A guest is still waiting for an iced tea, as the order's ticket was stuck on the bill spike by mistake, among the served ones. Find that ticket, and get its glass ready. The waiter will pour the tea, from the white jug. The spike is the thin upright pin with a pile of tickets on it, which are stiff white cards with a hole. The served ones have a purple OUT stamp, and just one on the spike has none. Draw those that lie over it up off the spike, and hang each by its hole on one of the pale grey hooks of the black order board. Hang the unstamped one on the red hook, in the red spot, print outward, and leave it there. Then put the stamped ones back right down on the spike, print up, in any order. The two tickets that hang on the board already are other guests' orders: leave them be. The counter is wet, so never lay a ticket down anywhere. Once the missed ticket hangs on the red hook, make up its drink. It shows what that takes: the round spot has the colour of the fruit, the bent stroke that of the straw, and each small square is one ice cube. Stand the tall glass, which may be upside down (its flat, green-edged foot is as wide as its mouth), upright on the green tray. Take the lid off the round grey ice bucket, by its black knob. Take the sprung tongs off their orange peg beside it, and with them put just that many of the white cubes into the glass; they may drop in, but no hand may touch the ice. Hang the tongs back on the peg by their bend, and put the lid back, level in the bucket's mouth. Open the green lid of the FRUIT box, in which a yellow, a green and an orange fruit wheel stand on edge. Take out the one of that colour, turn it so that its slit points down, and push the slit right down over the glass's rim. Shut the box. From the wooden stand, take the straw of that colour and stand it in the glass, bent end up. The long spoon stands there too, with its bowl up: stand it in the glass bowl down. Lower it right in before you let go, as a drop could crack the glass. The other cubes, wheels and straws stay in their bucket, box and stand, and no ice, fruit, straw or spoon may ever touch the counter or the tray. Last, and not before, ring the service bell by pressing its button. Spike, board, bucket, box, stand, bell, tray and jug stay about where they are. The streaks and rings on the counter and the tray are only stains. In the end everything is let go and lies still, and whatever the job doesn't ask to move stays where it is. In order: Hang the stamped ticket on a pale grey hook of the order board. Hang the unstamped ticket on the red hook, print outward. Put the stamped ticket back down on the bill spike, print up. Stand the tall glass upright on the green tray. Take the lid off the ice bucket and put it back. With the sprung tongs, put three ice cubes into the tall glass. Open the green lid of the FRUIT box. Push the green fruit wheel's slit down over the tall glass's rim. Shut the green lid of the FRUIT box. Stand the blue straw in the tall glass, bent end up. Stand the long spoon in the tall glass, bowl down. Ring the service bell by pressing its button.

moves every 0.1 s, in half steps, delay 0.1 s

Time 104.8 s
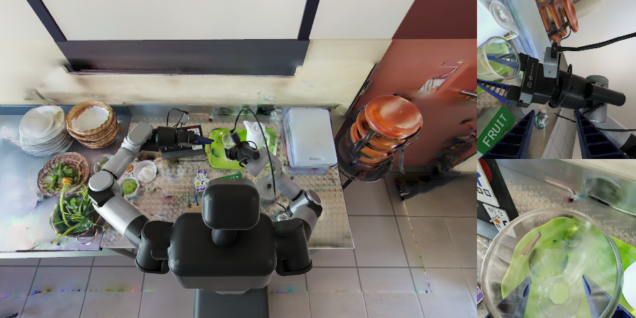C562 R490790426452558566581500559059e570762339 L474748406596526513529410467047e384721338

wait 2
R500506500
R500512500498500499490
R500514500
R500512500
R500512500497500501490
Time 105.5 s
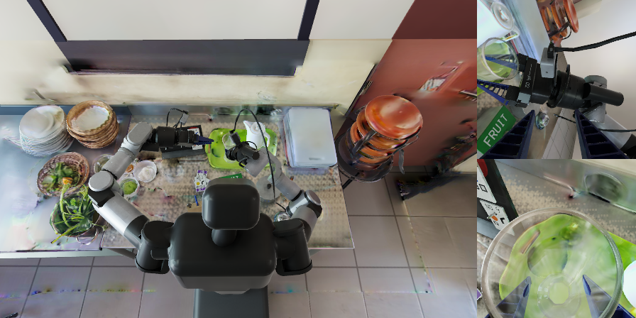C562 R490792427452558566581500559059e569762339 L473748406596526513529410467047e384721338

R500510500
R500508500
R498508499
R500512500
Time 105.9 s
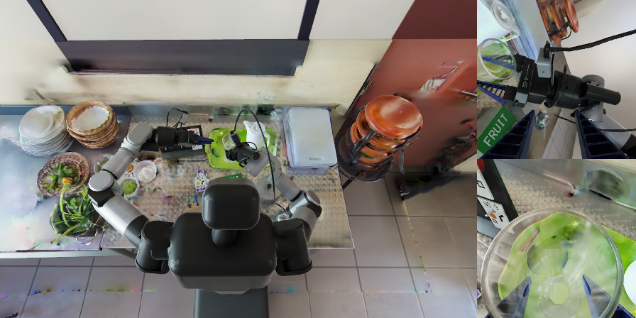C562 R490794427452559565581501558059e569763338 L473748406596526513529410467047e384721338

R498512499
R500510500
R498510499
R500510500
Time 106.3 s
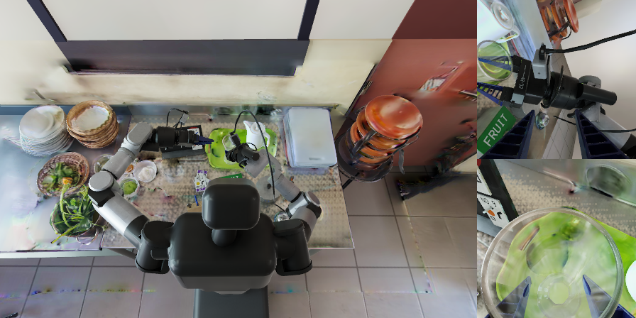C562 R490796427452559565581501558059e569764338 L474748406596526513529410467047e384721338

R501514498
R501516498
R500500500500500500490
R500500500
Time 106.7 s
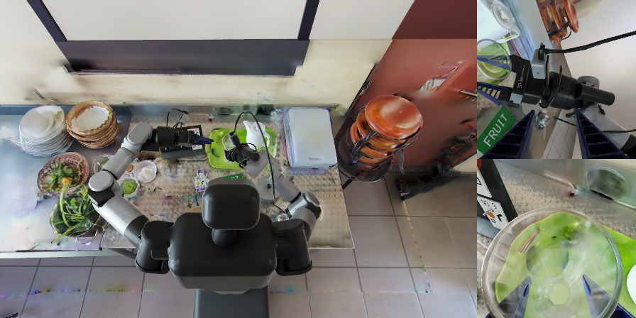C562 R490796427451558566581501559059e568764337 L474748406596526513529410467047e384721338

hold
hold
R501502498500500500532
R501502498500500500532
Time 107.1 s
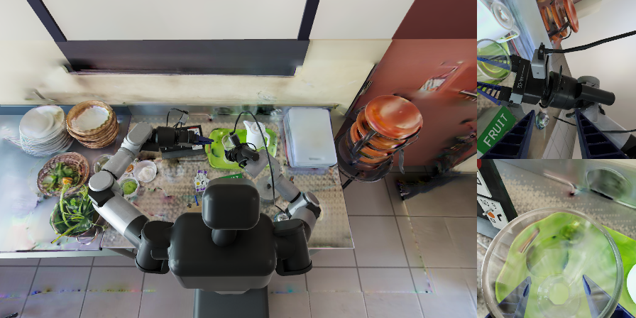C562 R490796427452558566581501559061e568764338 L474748406596526513529410467047e384721338

R501502498500500500526
R503504499500500500506
R503504499
R503506499
